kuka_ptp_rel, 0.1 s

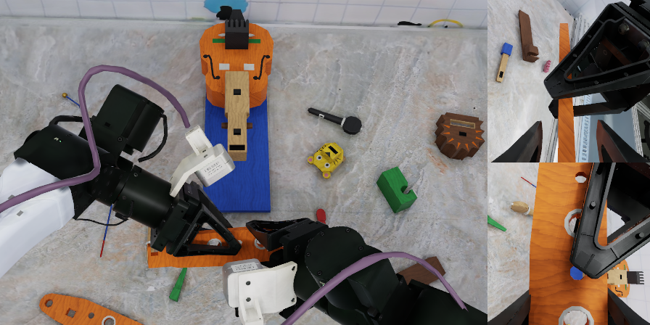R joints 55 64 48 -17 5 -58, 218 -20 213, 56 63 -54, 67 4 74, 46. L joints -29 91 76 -55 62 16, 218 15 227, -28 -85 -45, -70 -14 70, 38. Camera 1 8 841, 47 -2 -88, 1 -100 2

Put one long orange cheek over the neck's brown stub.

R: GRIP(1.4)
L: PTP_REL {A1 -0.04, A2 0.21, A3 0.56, A4 -0.72, A5 -0.18, A6 0.38}
L: GRIP(39.1)
